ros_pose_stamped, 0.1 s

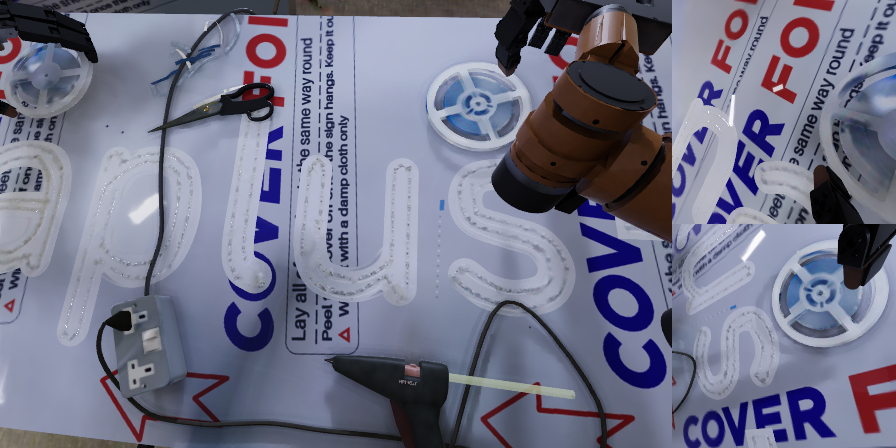R 647 -441 66, -15 29 -95, -44 84 32, 90, tips -95 -66 156, -133 -161 153, -109 -180 150, -37 -91 43, -19 -109 35. L 592 439 59, -17 17 -97, 93 -30 -21, 121, tips -84 35 170, -164 189 126, -137 208 124, -37 91 41, -19 109 34. Camera 227 -194 558, 24 9 -97, 8 -99 -7
right_pose: {position: {x: 0.6469, y: -0.4413, z: 0.0661}, orientation: {x: 0.239, y: -0.957, z: -0.159, w: 0.041}}
right_gripper: {position: 0.0904}
right_thumb: {thumb_x: -0.0952, thumb_y: -0.0660, thumb_z: 0.1555}
right_index: {index_x: -0.1333, index_y: -0.1607, index_z: 0.1535}
right_middle: {middle_x: -0.1087, middle_y: -0.1802, middle_z: 0.1503}
right_ring: {ring_x: -0.0374, ring_y: -0.0906, ring_z: 0.0427}
right_little: {little_x: -0.0188, little_y: -0.1091, little_z: 0.0349}
left_pose: {position: {x: 0.5925, y: 0.4394, z: 0.0593}, orientation: {x: -0.807, y: -0.578, z: 0.019, w: 0.118}}
left_gripper: {position: 0.1208}
left_thumb: {thumb_x: -0.0840, thumb_y: 0.0347, thumb_z: 0.1696}
left_index: {index_x: -0.1640, index_y: 0.1886, index_z: 0.1259}
left_middle: {middle_x: -0.1368, middle_y: 0.2076, middle_z: 0.1242}
left_ring: {ring_x: -0.0374, ring_y: 0.0907, ring_z: 0.0413}
left_little: {little_x: -0.0187, little_y: 0.1092, little_z: 0.0340}

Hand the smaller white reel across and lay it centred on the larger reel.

right_pose: {position: {x: 0.6468, y: -0.4358, z: 0.0706}, orientation: {x: 0.231, y: -0.956, z: -0.175, w: 0.036}}
right_gripper: {position: 0.0570}
right_thumb: {thumb_x: -0.0955, thumb_y: -0.0714, thumb_z: 0.1512}
right_index: {index_x: -0.1116, index_y: -0.1354, index_z: 0.1551}
right_middle: {middle_x: -0.0876, middle_y: -0.1539, middle_z: 0.1520}
right_ring: {ring_x: -0.0377, ring_y: -0.0908, ring_z: 0.0423}
right_little: {little_x: -0.0190, little_y: -0.1093, little_z: 0.0347}
left_pose: {position: {x: 0.5924, y: 0.4318, z: 0.0612}, orientation: {x: -0.807, y: -0.578, z: 0.019, w: 0.118}}
left_gripper: {position: 0.1167}
left_thumb: {thumb_x: -0.0841, thumb_y: 0.0349, thumb_z: 0.1696}
left_index: {index_x: -0.1643, index_y: 0.1889, index_z: 0.1256}
left_middle: {middle_x: -0.1371, middle_y: 0.2078, middle_z: 0.1239}
left_ring: {ring_x: -0.0372, ring_y: 0.0907, ring_z: 0.0418}
left_little: {little_x: -0.0189, little_y: 0.1094, little_z: 0.0339}
